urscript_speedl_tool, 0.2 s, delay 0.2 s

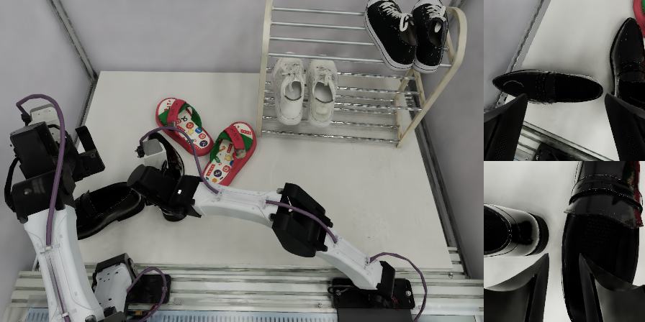R -232 874 427, -44 61 66, 88 15 46, 32. L -377 697 396, -31 63 71, 92 0 40, 87. Camera 975, 0 86 50, 100 0 0

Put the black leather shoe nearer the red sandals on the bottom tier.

speedl(in_tool([-0.018, -0.001, 0.023, -0.01, -0.02, 0.01]), a=5) # right
rq_move(160) # right
speedl(in_tool([0.000, 0.000, 0.000, 0.00, 0.00, 0.00]), a=5) # left
rq_move(0) # left
